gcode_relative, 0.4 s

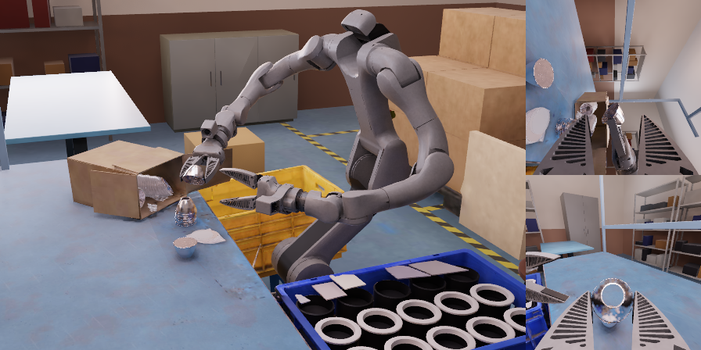R 562 20 205, 55 79 -26, 82 -58 -2, 71. L 500 136 211, 69 -72 2, -2 0 100, 87. Camera 968 1747 857, -32 -88 -34, -94 34 0

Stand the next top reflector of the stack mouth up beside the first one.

T1 G91 G1 X-2.1 Y50.5 Z20.7 A10.3 B-9.6 C3.7 S65.8
T2 G91 G1 X7.3 Y-7.8 Z3.4 A-13.1 B8.2 C-0.6 S88.4
